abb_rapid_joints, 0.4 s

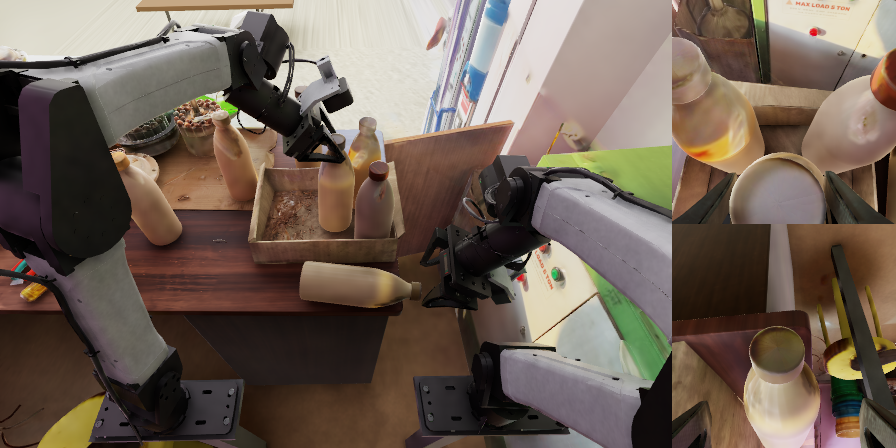R joints -3 64 38 -60 -28 96, 167 -168 82, 7 47 -88, -99 14 0, 73. L joints -21 105 93 -52 42 51, 360 -18 205, 7 -74 -67, -99 -12 3, 42. Camera -97 -19 568, 62 0 -78, -1 -100 -2
T_ROB_R: MoveAbsJ [-2.7,64.2,37.8,-60.5,-28.5,96.1], vmax, fine, tool0;
T_ROB_R: g_MoveTo 72.8;
T_ROB_L: MoveAbsJ [-21.1,105.1,93.3,-52.1,41.5,51.5], vmax, fine, tool0;
T_ROB_L: g_MoveTo 42.3;

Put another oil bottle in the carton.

T_ROB_R: MoveAbsJ [-2.3,64.3,37.6,-60.3,-29.9,96.6], vmax, fine, tool0;
T_ROB_R: g_MoveTo 73.7;
T_ROB_L: MoveAbsJ [-21.0,104.1,93.1,-51.6,42.0,51.7], vmax, fine, tool0;
T_ROB_L: g_MoveTo 0.0;
